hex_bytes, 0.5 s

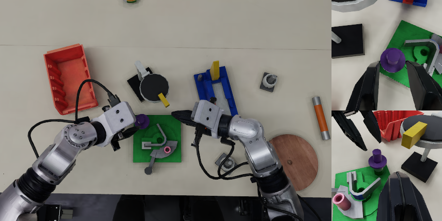R 24 741 152, -90 35 28, 30 1 95, 0. L -76 758 140, 64 69 33, 46 1 -89, 29. Camera 851, 0 98 21, 100 0 0

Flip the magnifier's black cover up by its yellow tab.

80588E9748098097FEFFF7FF8018008027FB800A22
